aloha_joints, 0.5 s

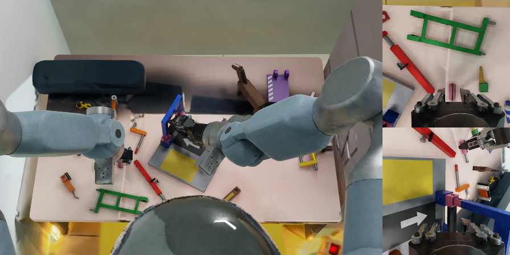R joints 27 72 -117 82 13 -15 16, 569 -12 54, 54 47 -69, 40 58 71, 34. L joints -35 -72 117 -82 26 -11 26, 495 142 15, 19 -3 -98, 11 99 0, 29. Camera 5 8 1215, 43 -5 -90, -11 -99 0
[-0.602, -1.258, 2.046, -1.440, 0.450, -0.193, 0.448, 0.28, 0.473, 1.252, -2.042, 1.431, 0.230, -0.262, 0.284, 0.33]

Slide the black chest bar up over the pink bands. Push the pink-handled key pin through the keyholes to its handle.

[-0.596, -1.262, 2.044, -1.428, 0.444, -0.196, 0.449, 0.00, 0.455, 1.242, -2.018, 1.422, 0.206, -0.260, 0.269, 0.00]
